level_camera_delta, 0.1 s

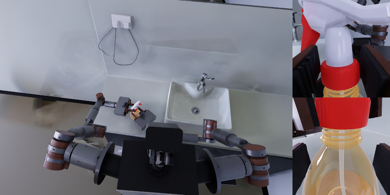R -56 1176 622, -69 8 72, 72 0 69, 61. L -66 1134 629, 94 -22 -27, -27 6 -96, 36. Camera 1272, 2 84 54, 100 -2 0

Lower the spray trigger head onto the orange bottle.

R500500500500500500494 L500501500500500500484
